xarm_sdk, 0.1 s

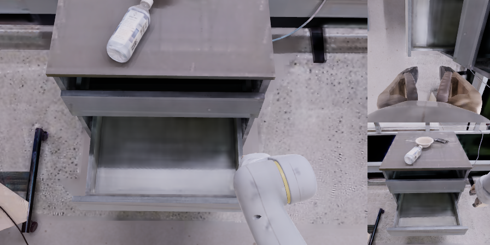R 412 -221 824, 34 1 -94, 94 7 34, 35. Camera 158 -73 1693, 40 0 -92, 0 -100 0
arm.set_servo_cartesian([412.5, -221.5, 824.2, 160.2, 0.7, 93.8])
arm.set_gripper_position(176)

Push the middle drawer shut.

arm.set_servo_cartesian([405.2, -217.0, 790.4, 159.0, 4.6, 98.8])
arm.set_gripper_position(0)
